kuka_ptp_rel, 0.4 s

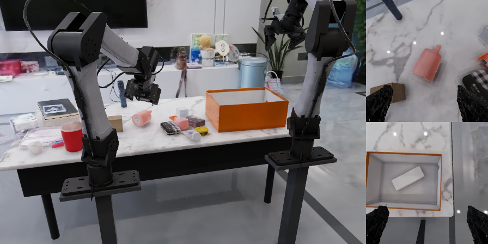R joints -14 76 100 -83 -7 -12, 277 -355 313, 51 1 -86, -1 -100 -1, 94. L joints -35 80 49 -17 -24 -6, 343 157 127, 73 -2 -68, -24 -94 -23, 79. Camera -694 234 456, 90 -20 -38, -22 -97 -1

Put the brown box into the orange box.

L: PTP_REL {A1 16.88, A2 -9.17, A3 -14.21, A4 8.33, A5 12.83, A6 0.30}
L: GRIP(78.9)
